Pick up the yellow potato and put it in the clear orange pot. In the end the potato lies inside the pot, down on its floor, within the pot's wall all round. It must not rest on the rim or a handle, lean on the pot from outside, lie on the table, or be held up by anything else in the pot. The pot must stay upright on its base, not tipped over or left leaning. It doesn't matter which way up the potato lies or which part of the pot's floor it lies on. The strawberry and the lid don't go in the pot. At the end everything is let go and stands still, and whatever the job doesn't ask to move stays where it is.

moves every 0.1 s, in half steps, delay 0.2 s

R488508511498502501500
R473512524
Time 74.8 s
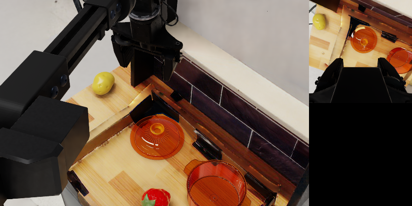C551 R497610358505599510409500542056

R451528542497504503500
R433542559495504503500
R423550568495500503500
R419554569493500504500
R428556572493502504500
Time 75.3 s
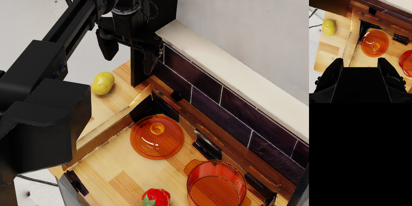C551 R486617370503600507412500547056

R435560575493504504500
R454570553493504504500
R471576530493502504500
R485558514495504503500
R489540507497504503500
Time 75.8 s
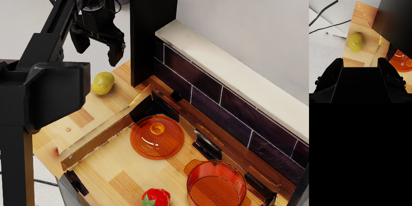C551 R476631383502600501413501549056

R489518505
R488506503
R490502503
R490502503
R491500504
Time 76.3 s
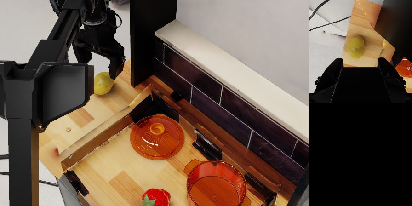C551 R476636383502600499414502551056

R492502502
R496500501
hold
hold
hold
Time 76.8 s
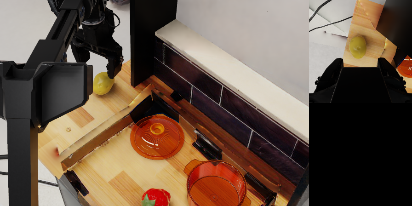C551 R476636384502600500414502551056

R504516499
R511536493
R510546491
R508546492
R505536495
R504532493
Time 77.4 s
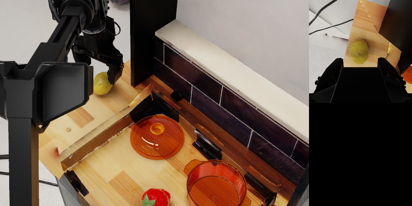C551 R476642384502600502414500551056

R507524494
R505518495
R505516495
R503518495
R505520495
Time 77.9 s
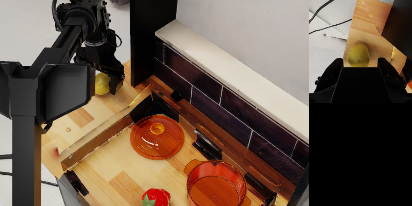C551 R476647384502600502414500551056

R505520495
R503514495
R503510495496500501465
R505506495498500501465
R503504495498500501479
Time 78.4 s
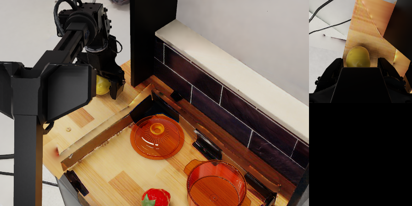C551 R476650384501600502414500551038

R503502497498500501488
R503504495498500501488
R505502495498498501489
hold
hold
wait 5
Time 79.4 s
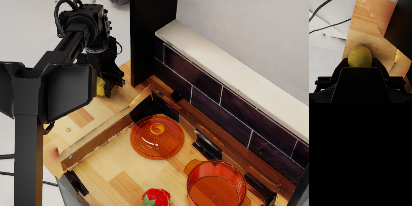C551 R475651384501600501414500551033

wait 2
R497488497
R494476493
R491446488
R485422483
R504408468
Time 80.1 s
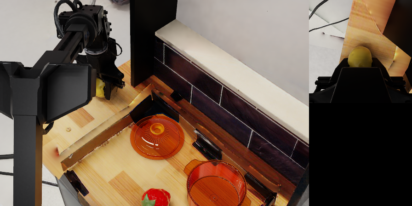C551 R475650381501600498414501551033

R526410448506502498490
R551440433
R575466431
R587480428506504498490
R587482430506504498490
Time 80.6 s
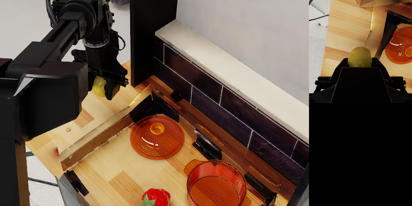C551 R482636366500600497413502550033

R585482430506504498490
R586484432508504498490
R585486430506504498490
R587486428505506497490
R585486430505506497490
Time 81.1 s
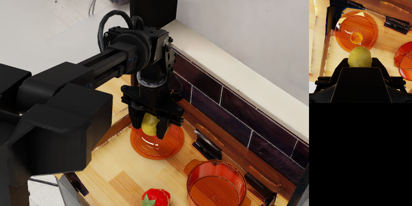C551 R504635345499600497413501549033

R585488430505504497490
R576496441505504497490
R562500451505506495490
R538508472503504495490
R524512488
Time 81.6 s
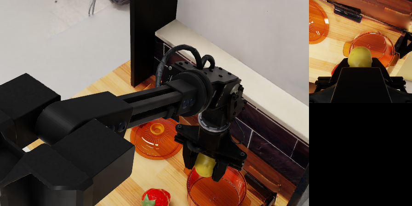C551 R520636330499600498414500550033

R512506499
R506500500
R505500503
R507498502
R507498502
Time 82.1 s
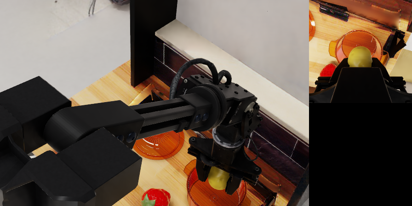C551 R522637329500600500414500551033

R507498504
R505498503
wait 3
R498514507
R495530512
R494538508
R494534502
R494530500
R494526500
